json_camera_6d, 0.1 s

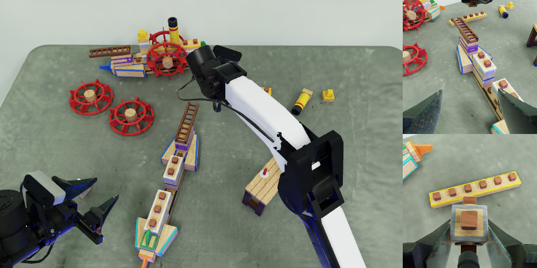R 76 -129 817, 27 -15 95, 91 36 -21, 31. L -193 112 581, 54 -33 77, 80 49 -35, 58. Camera 715, 0 -57 -82
{"right": {"position": [0.076, -0.129, 0.817], "rotation": [0.314, -0.920, -0.233, 0.909, 0.362, -0.206], "gripper": 0.031}, "left": {"position": [-0.193, 0.112, 0.581], "rotation": [0.260, -0.807, -0.530, 0.801, 0.487, -0.349], "gripper": 0.058}}

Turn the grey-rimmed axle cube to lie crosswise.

{"right": {"position": [0.081, -0.122, 0.809], "rotation": [0.114, -0.990, -0.077, 0.979, 0.125, -0.162], "gripper": 0.000}, "left": {"position": [-0.193, 0.112, 0.581], "rotation": [0.260, -0.807, -0.530, 0.801, 0.487, -0.349], "gripper": 0.060}}
